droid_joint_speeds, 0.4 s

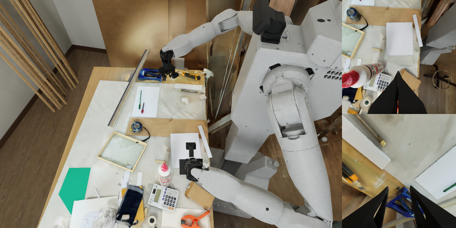R joints -50 -57 74 88 26 18 71, 556 -323 80, -3 1 -100, 63 77 -1, 50. L joints -38 45 25 -131 -11 27 82, 297 332 209, 12 -47 -88, -97 -24 -1, 0. Camera 293 750 1195, 12 -57 -82, -98 -22 0

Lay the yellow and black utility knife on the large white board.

[0.05, -0.29, 0.05, 0.18, 0.11, 0.44, -0.18, 0.37, 0.00, 0.00, 0.00, 0.00, 0.00, 0.00, 0.00, 1.00]
